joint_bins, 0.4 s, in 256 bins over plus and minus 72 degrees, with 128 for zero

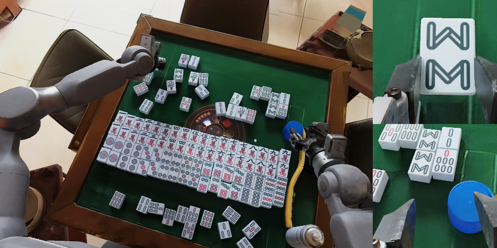R joints -129 -3 91 104 92 -33 4, 577 -394 141, 72 19 -67, 26 -97 1, 45. L joints -25 -69 70 -58 -124 31 -42, 775 152 29, 57 2 -82, 3 -100 0, 34. Camera 148 -132 992, 38 10 -92, 26 -96 0

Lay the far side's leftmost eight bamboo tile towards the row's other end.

128 128 128 128 128 128 128 130 126 130 127 123 126 128 124 64
